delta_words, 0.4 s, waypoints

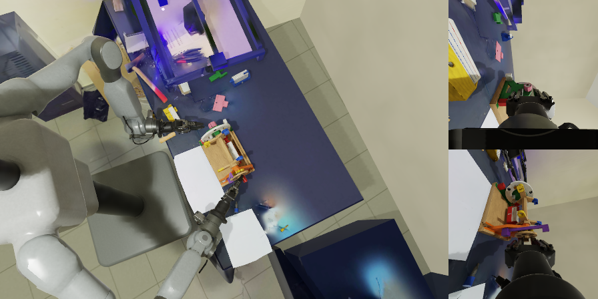R 69 1206 190, 51 21 83, 23 -97 10, 27. L -95 1213 419, 100 -5 3, -5 -100 -2, 39. Camera 1344, 0 97 25, 100 0 0

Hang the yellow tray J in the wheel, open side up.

R left 20 up 7 near 35 tipaway 0 close 1 L right 0 tipaway 0 close 1
